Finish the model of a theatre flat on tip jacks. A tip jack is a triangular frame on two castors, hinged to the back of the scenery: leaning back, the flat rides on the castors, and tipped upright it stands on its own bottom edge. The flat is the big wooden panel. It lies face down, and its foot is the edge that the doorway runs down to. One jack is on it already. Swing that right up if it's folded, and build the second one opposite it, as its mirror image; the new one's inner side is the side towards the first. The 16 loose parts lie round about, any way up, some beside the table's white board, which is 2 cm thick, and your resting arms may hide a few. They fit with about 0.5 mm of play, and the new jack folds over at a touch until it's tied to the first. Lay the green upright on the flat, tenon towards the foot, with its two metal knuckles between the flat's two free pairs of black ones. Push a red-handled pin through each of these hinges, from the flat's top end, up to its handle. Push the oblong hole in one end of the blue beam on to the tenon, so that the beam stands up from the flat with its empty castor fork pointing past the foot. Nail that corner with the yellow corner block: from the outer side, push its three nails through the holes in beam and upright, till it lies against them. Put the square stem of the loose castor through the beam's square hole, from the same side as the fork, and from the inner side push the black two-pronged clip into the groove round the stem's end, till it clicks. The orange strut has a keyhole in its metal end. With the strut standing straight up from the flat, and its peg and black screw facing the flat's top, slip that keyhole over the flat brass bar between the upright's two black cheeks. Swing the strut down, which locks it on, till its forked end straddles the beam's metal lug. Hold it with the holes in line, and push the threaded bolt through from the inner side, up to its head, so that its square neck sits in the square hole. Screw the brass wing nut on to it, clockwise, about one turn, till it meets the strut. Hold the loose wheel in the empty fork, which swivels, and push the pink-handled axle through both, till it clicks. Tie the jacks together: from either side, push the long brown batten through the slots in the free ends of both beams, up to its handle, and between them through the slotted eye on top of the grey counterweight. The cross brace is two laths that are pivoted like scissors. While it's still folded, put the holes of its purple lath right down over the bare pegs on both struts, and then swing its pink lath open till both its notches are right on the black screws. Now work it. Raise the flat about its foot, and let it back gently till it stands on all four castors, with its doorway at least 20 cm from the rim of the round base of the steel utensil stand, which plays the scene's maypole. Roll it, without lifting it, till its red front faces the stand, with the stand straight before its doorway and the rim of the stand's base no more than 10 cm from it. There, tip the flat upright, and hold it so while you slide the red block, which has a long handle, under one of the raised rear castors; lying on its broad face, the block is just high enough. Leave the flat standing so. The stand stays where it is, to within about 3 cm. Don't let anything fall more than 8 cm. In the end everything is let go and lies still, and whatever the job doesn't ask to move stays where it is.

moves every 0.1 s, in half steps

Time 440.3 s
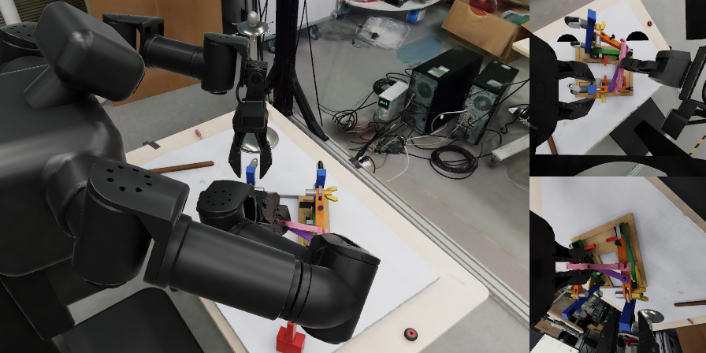C544 R514716432536582545520447582014e526640335 L492703459497596474400499506047e415638503

L500514498
L500514496
L500516494
L500512496
L498508496500500500460
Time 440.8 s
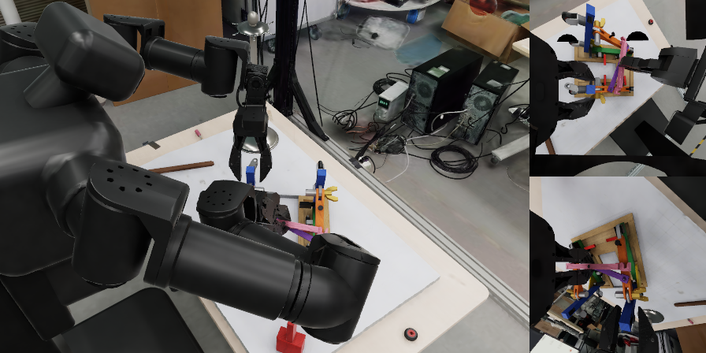C544 R514716432536582545520447582014e526640335 L492705459497596474400499506047e415638503

L500504498500500500460
L498504498500500500463
L500504500500500500481
L500504500500500500481
L500504498500500500481
L500504498
L500504500
L500504500
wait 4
R500500500500492494490
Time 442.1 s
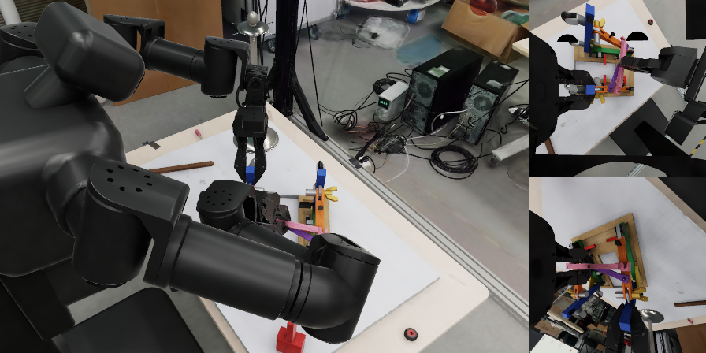C544 R514716432536582545519447582014e526639334 L492706459498596474400499506020e415638503

R500500500499484490490
R500500500499480488490
R502500500499480488490
R502500500499480488490
R500500500499480488490
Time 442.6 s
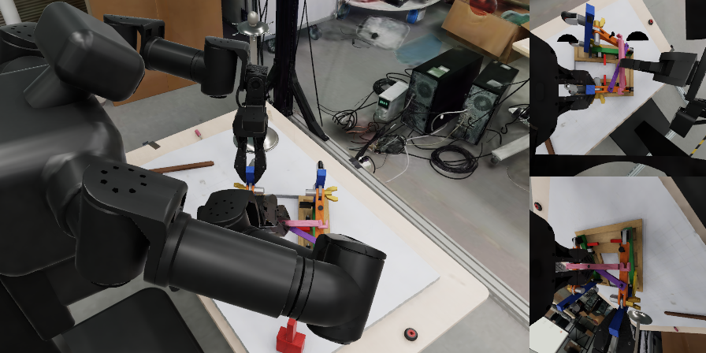C544 R514716432536579550501446584014e527635332 L492706459498596474400499506020e415638503

R500500500499480488490
R500500502499480488490
R500500502499480488490
R500500502499480488490
R500500500499480488490
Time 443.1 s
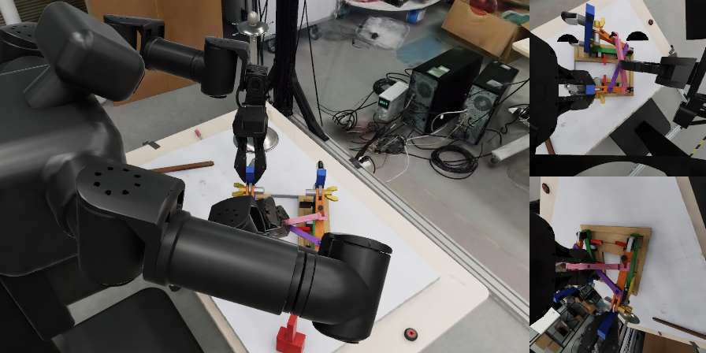C544 R514716432535575556478449583014e529630330 L492706459498597474400499506020e415638503

R500500500501480488490
R500500500501480488490
R500500500499480488490
R500500500499486492490
R500500500500492496490
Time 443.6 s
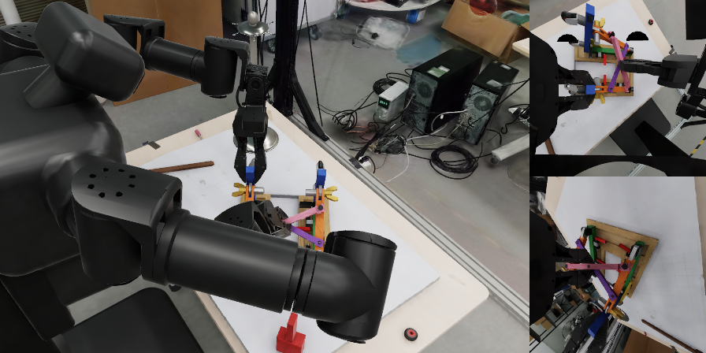C544 R514716432533572561462451579014e529627328 L492706459498597474400499506020e415638503

hold
hold
hold
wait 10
R500500500500500498515
R500500500500500498515
